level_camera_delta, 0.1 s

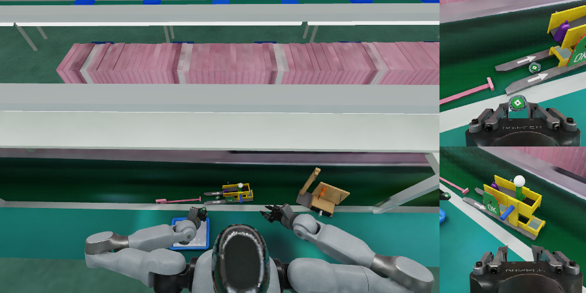R 216 1197 421, -42 74 52, 78 0 63, 37. L -116 1312 461, 20 76 61, 95 0 -31, 28. Camera 1383, -1 82 57, 100 2 0

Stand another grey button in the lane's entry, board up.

R500500500500500500501 L516510533501497500496
